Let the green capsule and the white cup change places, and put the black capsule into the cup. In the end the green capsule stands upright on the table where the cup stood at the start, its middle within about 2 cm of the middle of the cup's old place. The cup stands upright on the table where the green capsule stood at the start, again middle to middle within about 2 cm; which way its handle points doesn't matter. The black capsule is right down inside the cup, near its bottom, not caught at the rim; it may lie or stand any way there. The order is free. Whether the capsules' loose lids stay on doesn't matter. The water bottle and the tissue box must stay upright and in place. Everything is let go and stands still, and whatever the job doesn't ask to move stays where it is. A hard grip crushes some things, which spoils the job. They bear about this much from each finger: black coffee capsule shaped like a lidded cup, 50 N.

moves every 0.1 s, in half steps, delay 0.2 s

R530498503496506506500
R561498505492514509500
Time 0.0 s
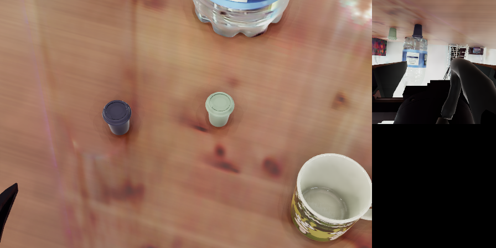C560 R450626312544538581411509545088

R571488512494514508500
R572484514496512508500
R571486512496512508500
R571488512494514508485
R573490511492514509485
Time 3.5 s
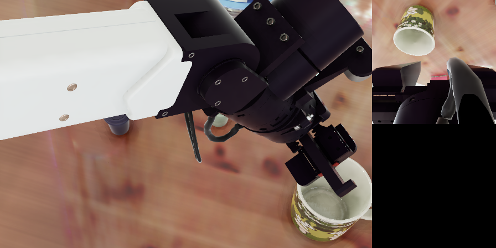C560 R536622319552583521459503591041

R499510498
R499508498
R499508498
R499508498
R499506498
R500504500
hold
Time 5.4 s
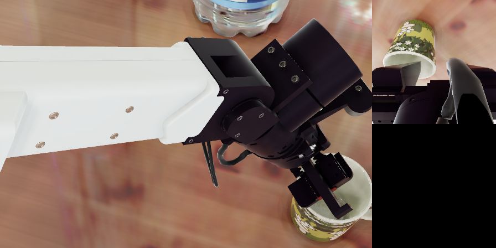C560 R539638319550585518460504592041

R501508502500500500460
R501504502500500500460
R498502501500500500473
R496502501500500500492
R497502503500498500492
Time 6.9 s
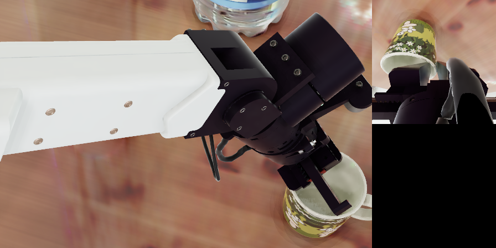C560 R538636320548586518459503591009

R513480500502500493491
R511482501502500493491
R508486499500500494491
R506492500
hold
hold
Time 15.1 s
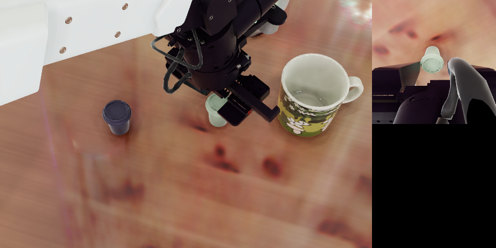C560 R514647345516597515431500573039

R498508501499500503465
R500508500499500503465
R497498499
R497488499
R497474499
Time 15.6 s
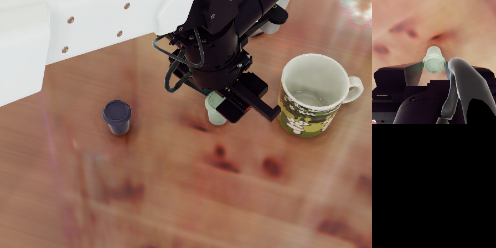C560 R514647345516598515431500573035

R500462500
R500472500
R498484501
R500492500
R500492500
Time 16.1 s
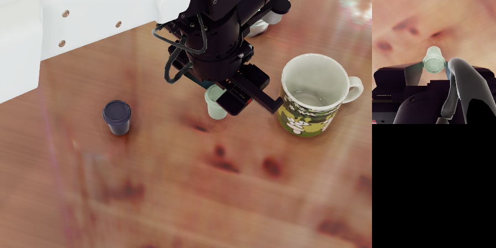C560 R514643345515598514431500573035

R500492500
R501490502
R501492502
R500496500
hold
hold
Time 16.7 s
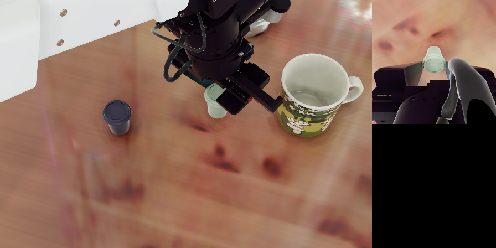C560 R514642345516598514431500573035

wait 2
R522500478500508500490
R542498456500514500490
R549498446500516500490
R548502446500516500490
R544504449500514500490
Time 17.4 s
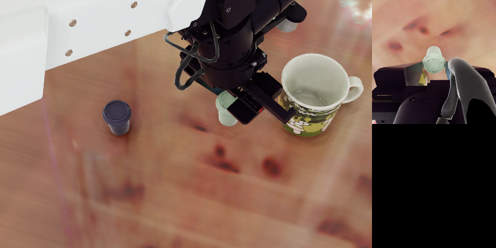C560 R519641340517598514436500577035

R545504451500514500490
R546506449498514501490
R546508447498514501490
R542508450499514503490
R544508449499514503490
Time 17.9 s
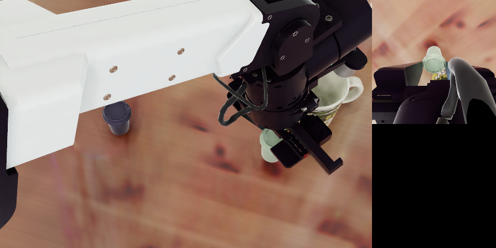C560 R531640327519597512447500585035

R539510453499512503490
R534510457499512503490
R519510475501506502490
R513514483501504502490
R514518485500504500490
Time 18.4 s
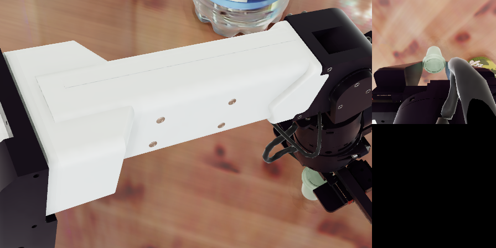C560 R541641315521597509457501590035

R518518484500504500490
R515516487500504500490
R508518493
R506520498
R504524499
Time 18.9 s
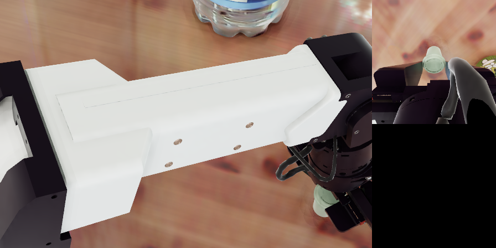C560 R544643311521597509460500592035

R504524499
R504524499
R503516501500500500519
R503512501500500500519
R501508502500500500516
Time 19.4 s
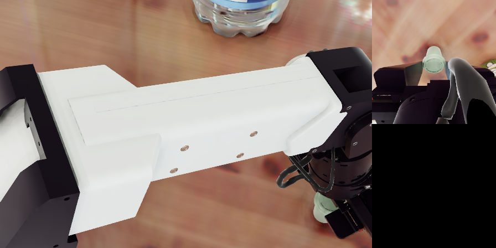C560 R544646311521597509460500592036

R500508500
R500508500
R501506502
R500506500
R500504500
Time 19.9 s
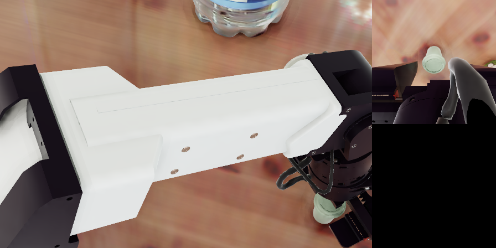C560 R544647311521597509460500592053

hold
hold
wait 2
R500474500
R498446501
R497438509502498499500
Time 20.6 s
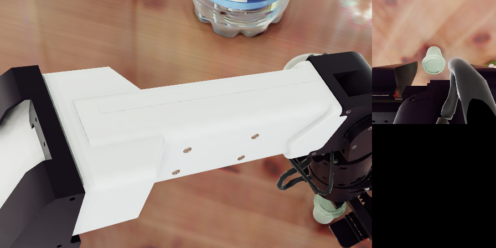C560 R545647311521597509460500592053

R495444516503496497500
R494454534506490494500
R497460547509488491500
R498466564512484485489
R502472571513484483489
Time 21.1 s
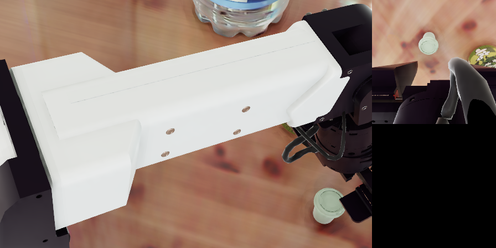C560 R545636315524596512458499591053

R505478566514484485493
R505482553512486485494
R505484540509490489495
R506482538509492489500
R504486532508492491500
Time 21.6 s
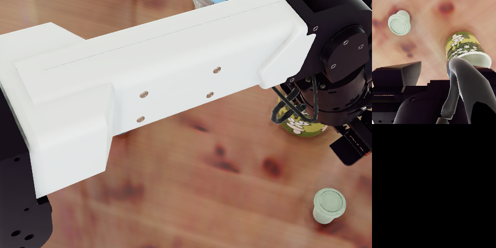C560 R545632329531592523448497585039

R502488527506492492500
R501488523504494494500
R501488521504494494500
R503488520504494494500
R502492518504494494500
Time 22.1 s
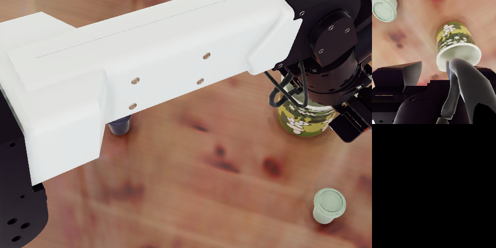C560 R545630335535590528444496583038

R501492516504496494500
R500492513
R501488508
R501488504
R503490503
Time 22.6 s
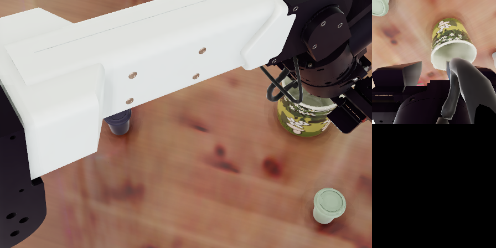C560 R545631337536589530442496581038

R503490503
R501490504
R501492502
R501496502
hold
hold
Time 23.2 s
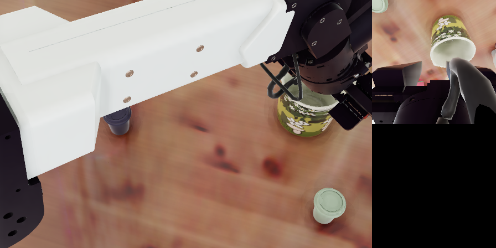C560 R546629338537588531442496581038

hold
R506526504
R511546507
R511556509
R509548508
R506530506
R503520503
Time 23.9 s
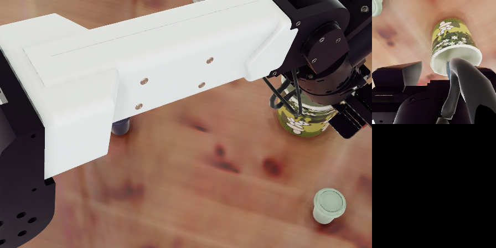C560 R547636339537588531441496581038

R501514502501500502461
R498510501501500502461
R498508501501500502477
R500508500498500501493
R499508498498500501493
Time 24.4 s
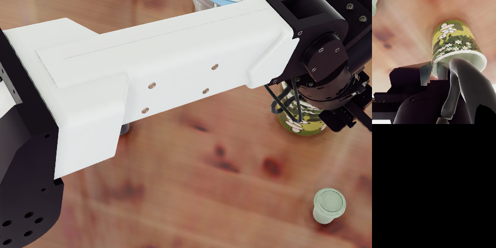C560 R548638340537587532441495581007

R499508498498500501493
R499500498
R499490498
R497476499
R499462498
R501466504
R504476505
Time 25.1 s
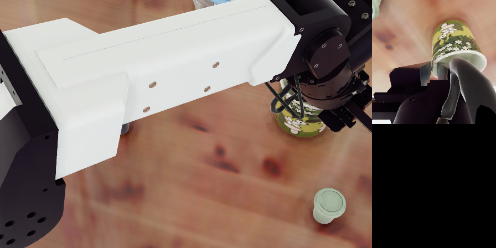C560 R547637339535589530441496581007

R504486505
R506484504
R506484506
R506486506
R504486505
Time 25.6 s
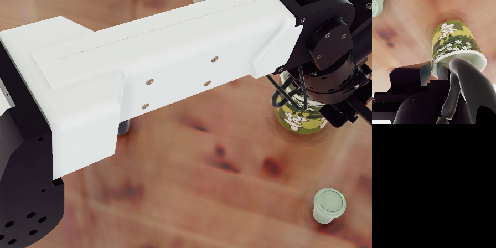C560 R547635339535589530441496581007

R503490503
R501492504
R501492504
R501494502
R501496502
hold
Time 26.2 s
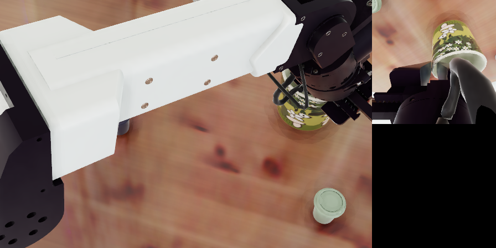C560 R548635339536588531441496581007

hold
hold
R470500497500496500493
R440500497500494500493
R425494502500490500493
R456492508503492497493
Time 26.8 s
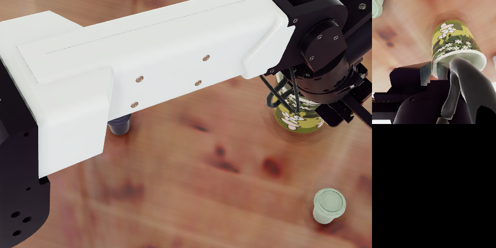C560 R544635338535588531440496580007

R457496504501494497493
R449500498499494498493
R439500499499492498493
R459498503501494497493
R471504501501496497493
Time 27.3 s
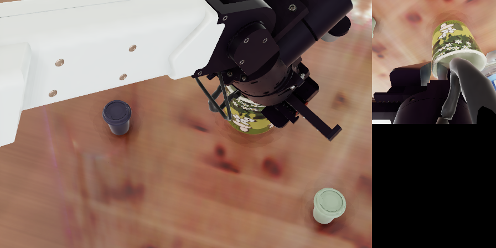C560 R529634338533588533435495576007

R474510498499496498493
R470510499
R477508501499496498493
R488504502
R497506499
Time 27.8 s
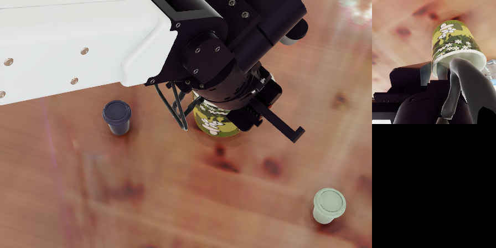C560 R521635338532588535432495573007

R500510500
R497516499
R497518499
R497518499
R500512500
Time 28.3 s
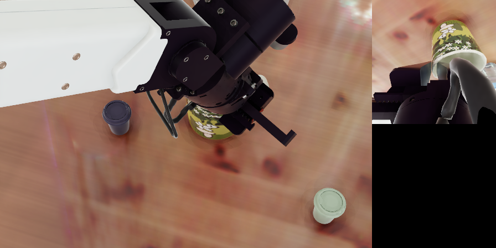C560 R519637338532588536432495573007

R500508500498500501527
R500508500498500501527
R499510496496500501519
R496516493
R493516492495500504500
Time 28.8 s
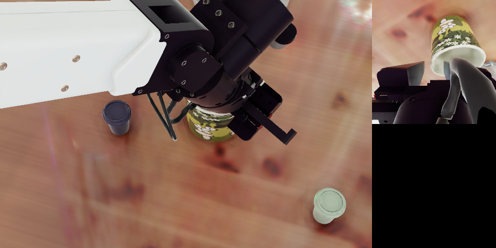C560 R520637339533586538431495572031

R495514491
R496510493
R499506496
R499504498
hold
